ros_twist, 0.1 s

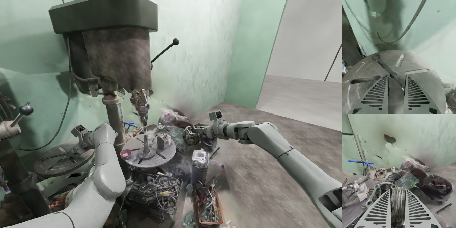R 767 -148 106, 80 39 -45, 43 -90 -2, 35. L 653 583 17, 25 79 -56, 95 -30 0, 43. Base. Camera 29 25 546, 91 -1 -42, 0 -100 1

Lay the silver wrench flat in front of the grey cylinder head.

right_twist: {linear: {x: 0.000, y: 0.000, z: 0.000}, angular: {x: 0.00, y: 0.00, z: 0.00}}
right_gripper: {position: 0.000}
left_twist: {linear: {x: -0.034, y: -0.022, z: 0.004}, angular: {x: -0.01, y: -0.05, z: -0.09}}
left_gripper: {position: 0.044}
cmd_vel: {linear: {x: 0.000, y: 0.000}, angular: {z: 0.00}}
